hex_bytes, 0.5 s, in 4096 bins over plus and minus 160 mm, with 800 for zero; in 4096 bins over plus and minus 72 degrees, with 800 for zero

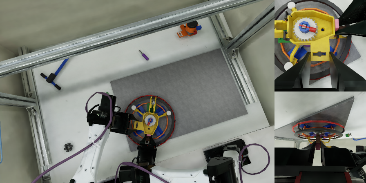R 49 874 -48, 7 87 49, -99 -1 15, 17. L -14 854 11, 44 90 -6, -17 2 -98, 37. Camera 956, 0 98 19, 100 0 0

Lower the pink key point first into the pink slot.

80880481A800800800FFF800800800800800800FFF
